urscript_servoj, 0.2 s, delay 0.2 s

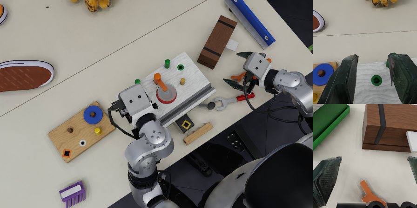R joints 11 -41 -23 -37 25 48 29, 263 -235 55, 80 26 -54, 41 -90 16, 82. L joints -47 15 -4 -26 -92 76 84, 357 69 148, 88 -12 -45, -13 -99 0, 35. Camera 164 128 771, 20 -15 -97, -59 -81 1
servoj([0.1913, -0.7206, -0.3940, -0.6479, 0.4320, 0.8326, 0.5133]) # right
rq_move(0) # right
servoj([-0.8278, 0.2617, -0.0659, -0.4502, -1.6040, 1.3247, 1.4678]) # left
rq_move(145) # left

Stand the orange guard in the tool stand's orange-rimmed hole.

servoj([-0.9464, 0.1834, -0.2832, -0.3347, -1.6580, 1.1787, 1.6015]) # left
rq_move(144) # left
